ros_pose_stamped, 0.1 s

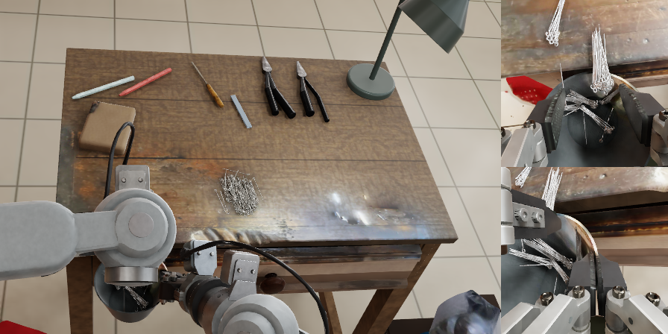R 574 104 -23, 55 49 -67, 42 -86 -29, 5. L 574 155 10, 45 12 -88, 29 -96 1, 46. Camera 2 -1 874, 69 2 -73, 19 -97 16
right_pose: {position: {x: 0.5741, y: 0.1039, z: -0.0234}, orientation: {x: -0.902, y: -0.149, z: -0.342, w: 0.217}}
right_gripper: {position: 0.0048}
left_pose: {position: {x: 0.5744, y: 0.1554, z: 0.0100}, orientation: {x: -0.960, y: -0.141, z: -0.239, w: 0.029}}
left_gripper: {position: 0.0463}

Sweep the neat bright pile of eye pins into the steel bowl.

right_pose: {position: {x: 0.5742, y: 0.1038, z: -0.0232}, orientation: {x: -0.901, y: -0.149, z: -0.343, w: 0.218}}
right_gripper: {position: 0.0000}
left_pose: {position: {x: 0.5744, y: 0.1573, z: 0.0129}, orientation: {x: -0.960, y: -0.140, z: -0.243, w: 0.032}}
left_gripper: {position: 0.0453}
